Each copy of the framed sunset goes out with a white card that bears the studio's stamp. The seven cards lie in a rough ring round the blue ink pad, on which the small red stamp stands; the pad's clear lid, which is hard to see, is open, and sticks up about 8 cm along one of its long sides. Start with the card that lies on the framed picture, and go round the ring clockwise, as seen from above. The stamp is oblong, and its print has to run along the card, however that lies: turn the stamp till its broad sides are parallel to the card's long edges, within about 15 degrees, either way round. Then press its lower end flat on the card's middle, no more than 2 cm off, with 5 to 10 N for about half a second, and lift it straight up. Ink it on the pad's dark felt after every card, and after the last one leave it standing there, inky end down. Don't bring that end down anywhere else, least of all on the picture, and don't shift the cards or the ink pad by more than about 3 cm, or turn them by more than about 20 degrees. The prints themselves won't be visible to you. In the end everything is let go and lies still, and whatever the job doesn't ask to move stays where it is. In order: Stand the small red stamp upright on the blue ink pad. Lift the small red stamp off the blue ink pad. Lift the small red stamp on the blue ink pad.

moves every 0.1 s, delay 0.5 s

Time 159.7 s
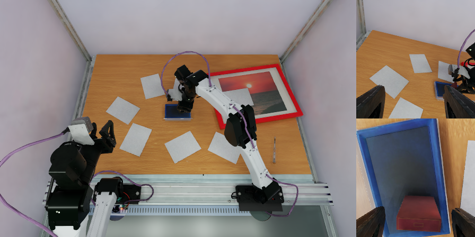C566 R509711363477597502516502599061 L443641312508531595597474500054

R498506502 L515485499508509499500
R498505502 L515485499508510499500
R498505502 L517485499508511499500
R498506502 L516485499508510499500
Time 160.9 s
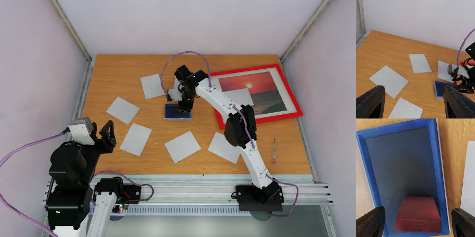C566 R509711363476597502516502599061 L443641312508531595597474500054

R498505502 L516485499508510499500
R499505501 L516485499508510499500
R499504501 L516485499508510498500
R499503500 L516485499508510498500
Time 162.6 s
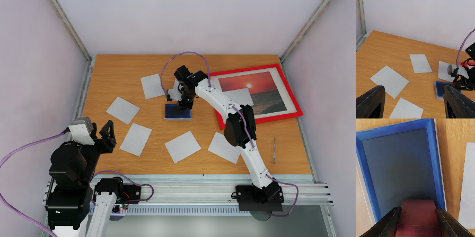C566 R509712363476597503517501599031 L443641312508531595597475500054

R510466502500509500500 L518485499508511498500
R521465504500516501500 L518485499508511499500
R538474502498521500500 L518485499508511499500
R547469507500524501500 L517485499508511499500
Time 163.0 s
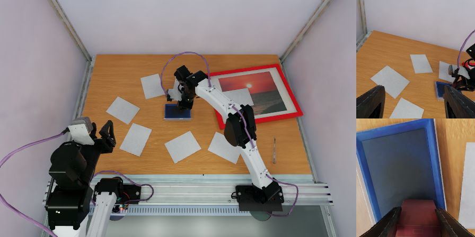C566 R508712363476597503517501599031 L442641312506531595597475502054

R540461517505521504500 L517485499508511498500
R540459523508521505500 L516485499508510498500
R539463522508520505500 L517485499508511499500
R538470517506518504500 L518485499508511499500
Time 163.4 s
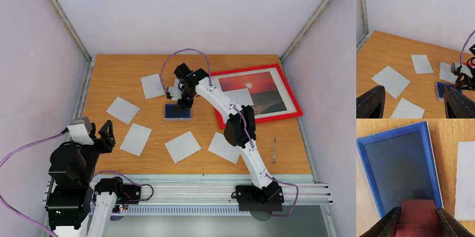C566 R511711361479598500525505597031 L442641312506531595597475502054

R541471517505519504500 L518485499508511499500
R545471518506520504500 L518485499508511499500
R544470517506519504500 L517485499508511499500
R546470517506519503500 L517485499508510499500
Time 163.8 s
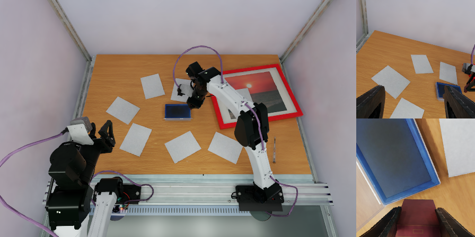C566 R524706363480598505544505590031 L442641312506531595597474503054

R545470518507519503500 L516485499508510499500
R543472516507518503500 L516485499508510499500
R546474515506519502500 L515485499508509499500
R547474516506519502500 L515485499508509498500
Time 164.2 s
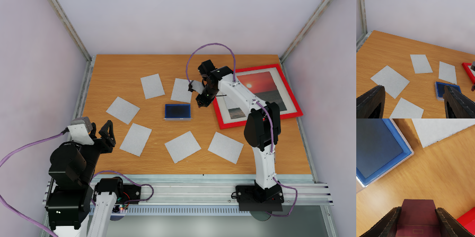C566 R537705365481598507560505580031 L442641312506531595597474502054

R545474516506518502500 L515485499508510498500
R547475515506519502500 L515485499508509498500
R548476514506520502500 L515485499508509499500
R543476513506518502500 L517485499508511499500
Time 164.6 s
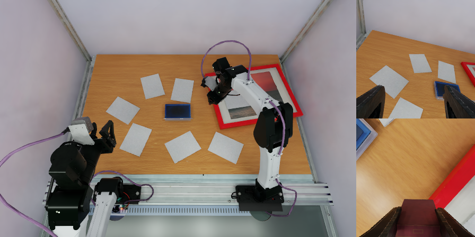C566 R550703368483598512573505568031 L443641312507531595597475501054

R545476513506520501500 L516485499508510499500
R546477514507521501500 L514485499508509498500
R538478511506518501500 L517485499508510499500
R537479511506520501500 L517485499508510499500
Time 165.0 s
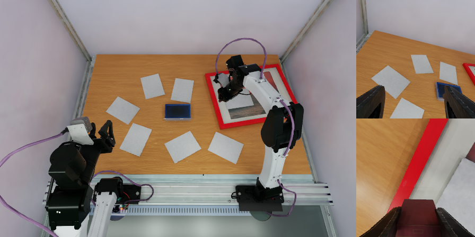C566 R563702371485598515584505554031 L443641312507531595597475502054

R534480511507521501500 L517485499508511499500
R525480510507517500500 L515485499508510498500
R518487509506513499500 L514485499508509498500
R511491509505508499500 L517485499508510498500
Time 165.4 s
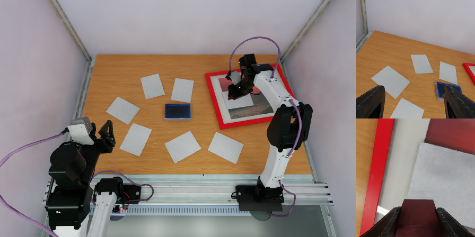C566 R575702373488598518593505538031 L442641312506531595597475502054

R508495508505505499500 L519485499508512499500
R507498507504504498500 L518485499508511499500
R506499507503503498500 L516485499508510499500
R506499508503503498500 L516485499508510499500
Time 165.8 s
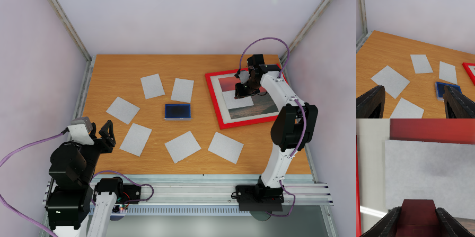C566 R582702375491598520597504523031 L442641312505531595597475503054

R506501508503502498500 L516485499508510498500
R505504507502502498500 L516485499508510498500
R504507505 L516485499508510499500
R504505505 L516485499508510499500
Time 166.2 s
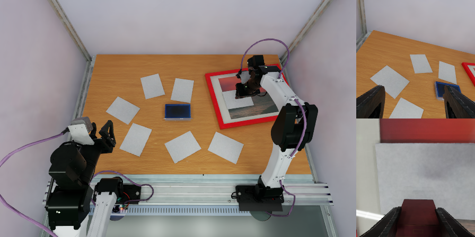C566 R583704375493598521598503519031 L443641312507531595597475502054

R503502504 L516485499508510499500
R503499504 L516485499508510499500
R503498504 L516485499508510499500
R503498504 L516485499508510499500
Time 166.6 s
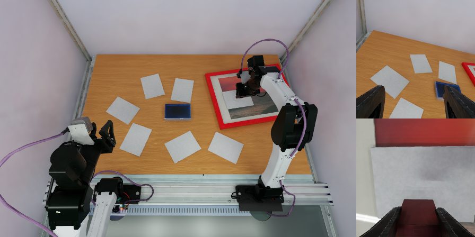C566 R583705376494597522598502518031 L443641312507531595597475502054

R503498504 L515485499508510499500
R503498503 L515485499508510499500
R503498503 L515486499508509499500
R503498503 L514487498508509499500
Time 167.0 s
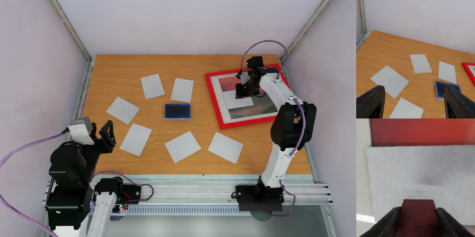C566 R584706376495597522598501518031 L443641312507531595597475502054

R503498503 L514487498507508499500
R503498503 L512488498507507499500
R502498503 L512489499506507499500
R502498503 L510489499506507499500
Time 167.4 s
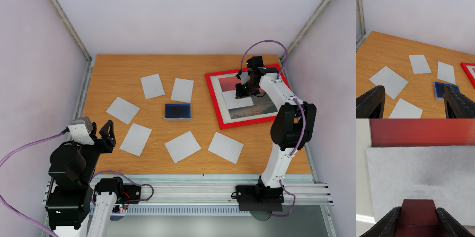C566 R584706377495597522598501518031 L443640312508530595597474500054

R502498503 L509489499506506499500
R502498503 L510489499506506499500
R502498503 L513489499506508499500
R502498503 L513489499506508499500
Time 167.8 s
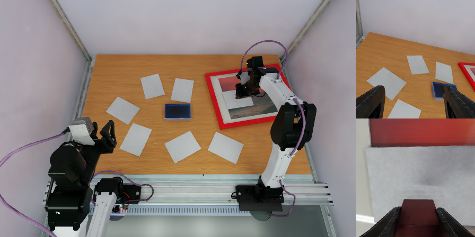C566 R584706377495597522598501518031 L444640312510529595597475498054

R502498503 L511489499506507499500
R502498503 L511489499506507499500
R502498503 L510489499506507499500
R502498503 L510489499506506499500
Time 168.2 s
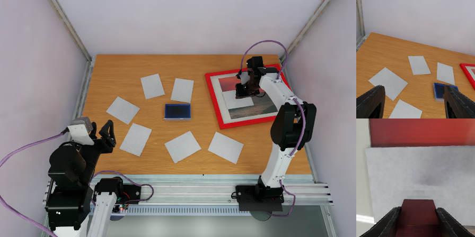C566 R584706377495597522598501517031 L444640312509529595597474498054

R501497503 L511490499506507499500
R501497503 L513489499506508499500
R501496503 L512490499506507499500
R501496503 L511489499506507499500
R501496503 L511489499506507499500
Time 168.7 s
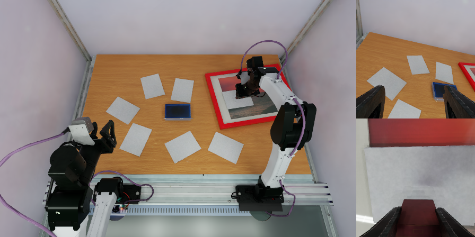C566 R584706377495597522598501517031 L443640312508529595597474500054

R501496503 L510489499506507499500
R501496503 L510489499506507499500
R501496503 L511489499506507499500
R500497502 L513490499506508499500
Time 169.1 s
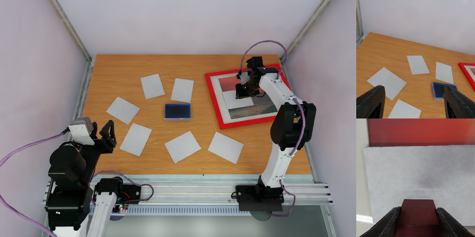C566 R584707377495597522598501517031 L444640312510529595597474498054

R500498501 L514489499506509499500
L513489499506508499500
L513489499506508499500
L513490499506508499500
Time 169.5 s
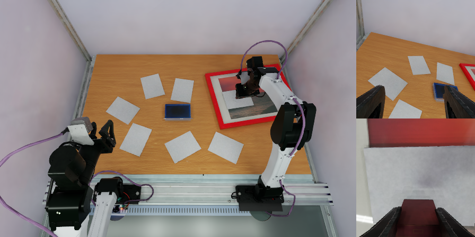C566 R584706377495597523598501517031 L443640312508529595597474500054

R503505505 L512489499506507499500
R507511509 L512490499506507499500
R506517509 L512490499506507499500
R506520506 L511489499506507499500
R504516501499499500500 L510489499506506499500
R502513497498499500500 L511490499506507499500
R502518489495499500500 L511489499506507499500
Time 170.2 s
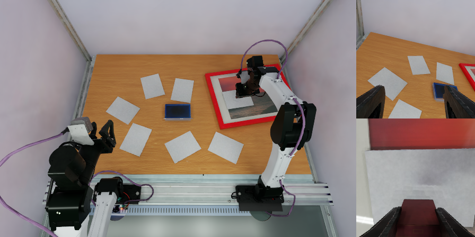C566 R584706378495597523598501517031 L444640312509529595597474498054

R503524483492499500500 L511490499506507499500
R503529478489499500500 L511489499506507499500
R503533474487499499500 L510489499506506499500
R503532475487499499500 L510490499506506499500
